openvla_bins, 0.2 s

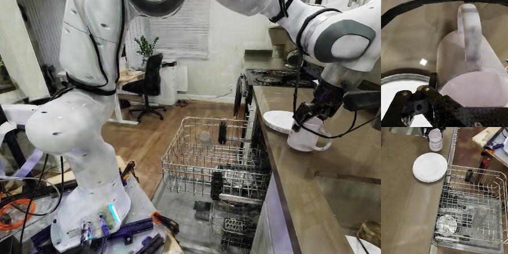R 375 4 604, -11 75 65, -94 14 -32, 83. Camera 580, 0 -89 -45

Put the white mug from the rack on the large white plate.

132 109 140 128 132 130 123
